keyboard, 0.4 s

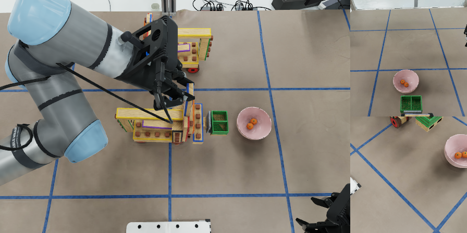R 327 601 -26, -24 94 24, 71 0 71, 64. L 30 447 227, 69 73 1, -1 2 -100, 32. Camera 805, 0 94 35, 100 0 0

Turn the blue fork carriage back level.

R> r1 x1 L> d1 f43 x32
